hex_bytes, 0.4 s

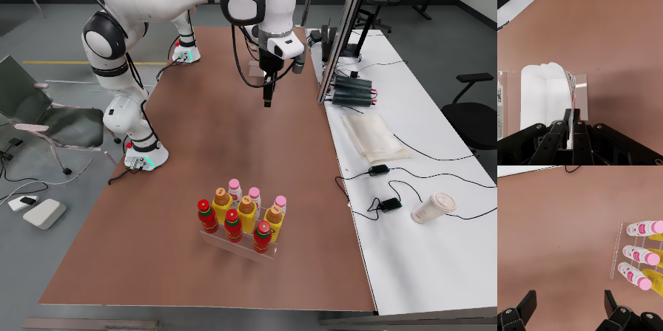R 72 465 631, 4 100 -1, -19 0 -98, 85. L 146 797 1463, 28 81 52, -13 57 -81, 3. Camera 930, 0 80 59, 100 0 0

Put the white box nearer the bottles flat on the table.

8008008008008008000238458BD6C88097F9805FFD
